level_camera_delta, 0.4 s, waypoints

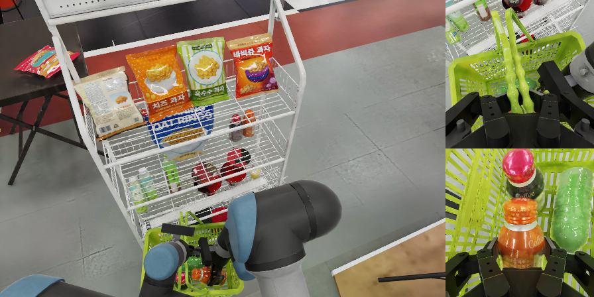R -62 1153 359, -37 89 -27, -25 19 95, 58. L -131 955 381, 7 88 46, 99 0 -15, 0. Camera 1656, -1 77 64, 100 1 0

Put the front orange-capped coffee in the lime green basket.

R500509504501505488461 L500500500
